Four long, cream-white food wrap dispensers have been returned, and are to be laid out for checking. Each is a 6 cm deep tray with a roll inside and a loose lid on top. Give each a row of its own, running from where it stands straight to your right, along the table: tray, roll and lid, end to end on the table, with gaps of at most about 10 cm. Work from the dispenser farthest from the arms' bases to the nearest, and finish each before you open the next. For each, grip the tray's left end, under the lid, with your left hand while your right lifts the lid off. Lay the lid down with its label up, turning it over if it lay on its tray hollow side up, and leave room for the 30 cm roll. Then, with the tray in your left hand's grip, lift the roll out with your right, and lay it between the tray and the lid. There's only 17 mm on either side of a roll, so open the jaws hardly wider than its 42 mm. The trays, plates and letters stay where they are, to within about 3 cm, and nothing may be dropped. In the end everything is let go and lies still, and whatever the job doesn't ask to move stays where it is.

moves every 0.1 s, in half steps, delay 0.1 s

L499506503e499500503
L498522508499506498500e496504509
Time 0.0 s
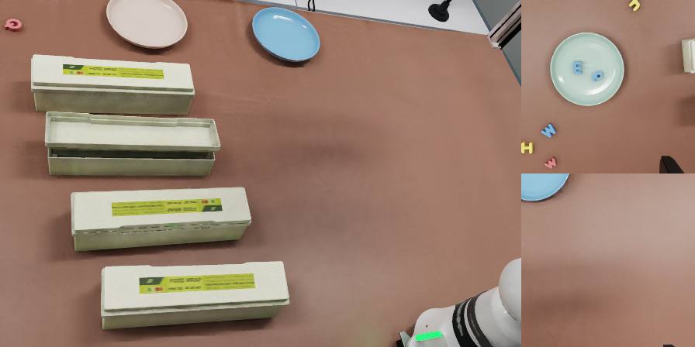C554 R649607457499600503599501515089e668552338 L398598409501600501600499507089e409555294

L497550518496512498500e493508519
L494584532494522494500e488512531
L491620543492530491500e480518543
L487652548492538486500e473526555
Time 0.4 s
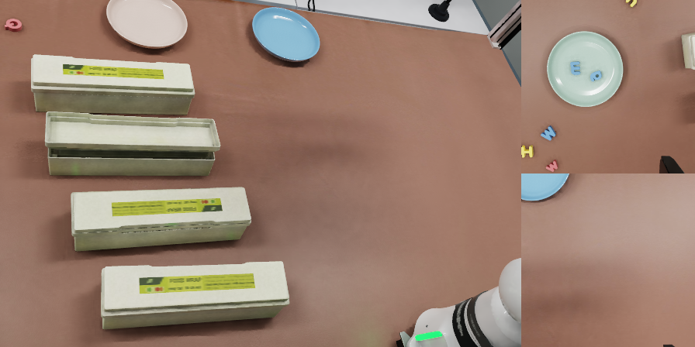C554 R649607457499600503599501515089e668552338 L398604411502600498600498502089e408556296

L489678547491544482500e464532560
L493696542491548475500e455536563
L499708533493552469500e445542563
L508716524496554463500e436548561
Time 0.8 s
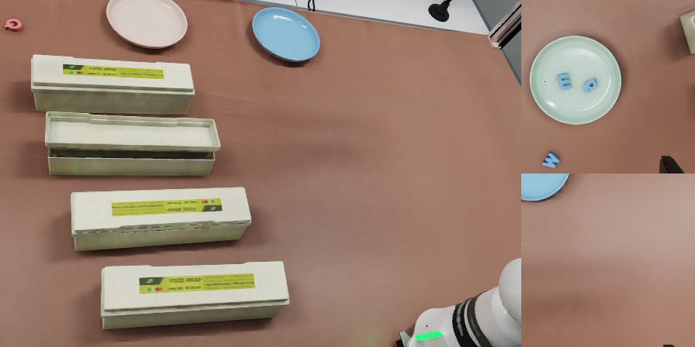C554 R649607457499600503599501515089e668552338 L395631417509599491597490480089e403560305

L516720514501556457500e426554555
L528716504507556451500e417558549
L541706494512554448500e409562540
L553690486519552443500e401566531
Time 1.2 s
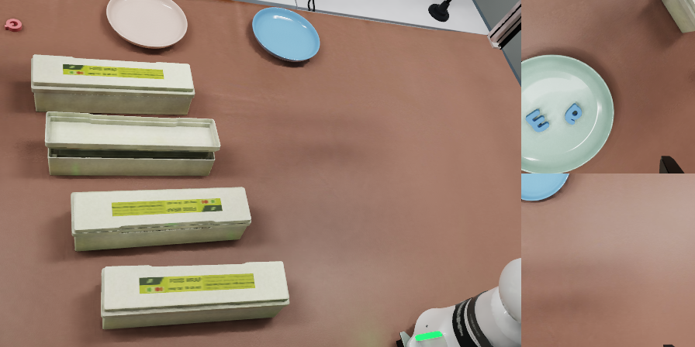C554 R649607457499600503599501515089e668552338 L396666419525596485584471454089e392569315

L565668483527550441500e397570519
L576644481534546441500e394572507
L582616484540540440500e392572496
L588584490546536441500e393574484
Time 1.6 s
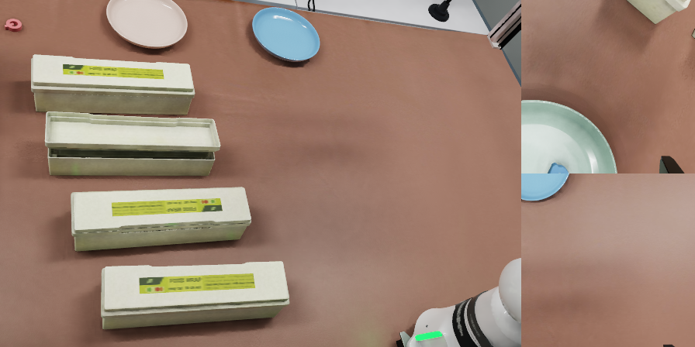C554 R649607457499600503599501515089e668552338 L406697416549586486554457428089e376582319

L588554497552530444500e397574474
L586526506556524446500e401572465
L580500511559518451500e405568458
L571480515558514457500e414566452
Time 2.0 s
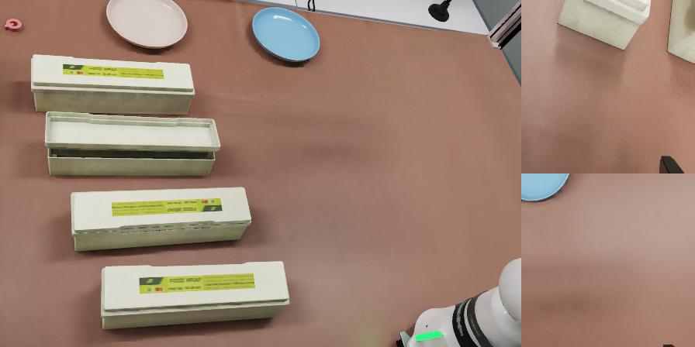C554 R649607457499600503599501515089e668552338 L417706416569572497532466411089e362592316

L559462520556510461500e422562450
L549450522554506466500e431556449
L540446522550502471500e440550453
L532446520544500475500e451542455
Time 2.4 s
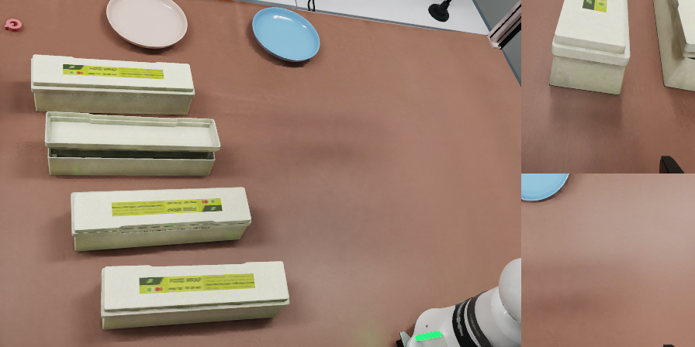C554 R649607457499600503599501515089e668552338 L423703418579561509523484404089e353600312

L525450513535498481500e460534462
L520458509524498485500e472524470
L515468502515498491500e482514478
L512476500510498494500
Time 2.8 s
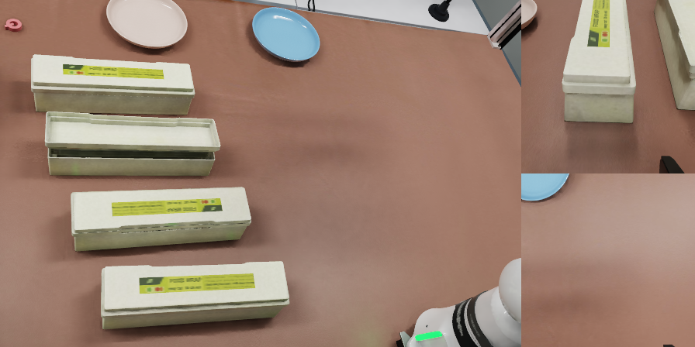C554 R649607457499600503599501515089e668552338 L425698421583553517522497403089e348605308

L511480498508498495500
L511482498507498496500
L511484495506498494500
L508486495504498495500
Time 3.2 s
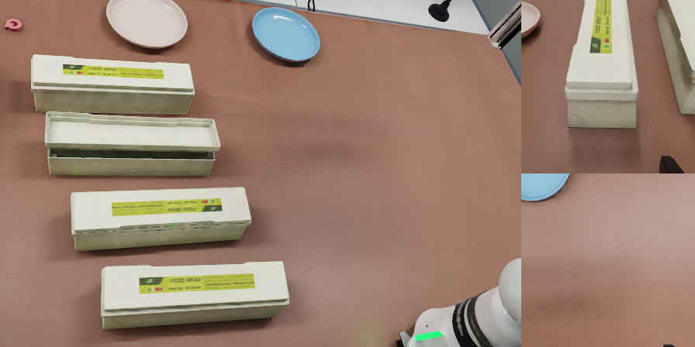C554 R649607457499600503599501515089e668552338 L426697421583552519522499403089e348605307

L504490495
L502496499
L500498500
hold
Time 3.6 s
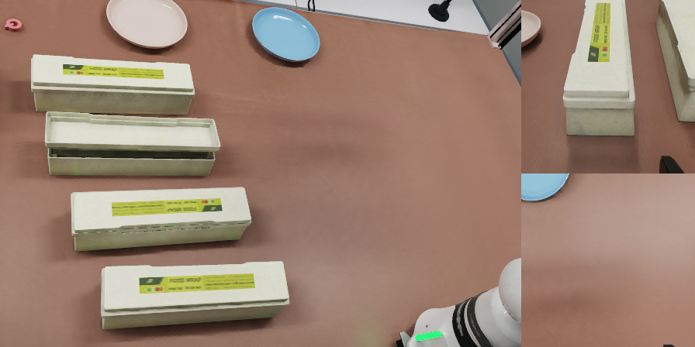C554 R649607457499600503599501515089e668552338 L427696420584550520523500403089e347606305

hold
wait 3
R487508498501496502483 L502502503
R472516496501492502483 L504504502
R452528495503486505483 L507506503
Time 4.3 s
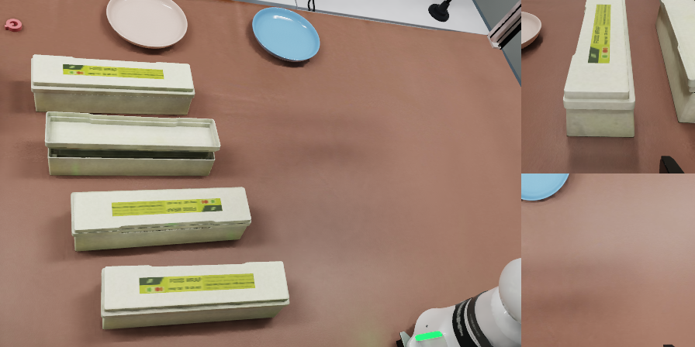C554 R649607457499600503599501516081e668552338 L427696421584550520523500403089e346606305

R434536492504480507500 L507506503
R422542487505476508500 L509508504
R414544483506474510500 L509510504
R412544479507474512500 L508510502
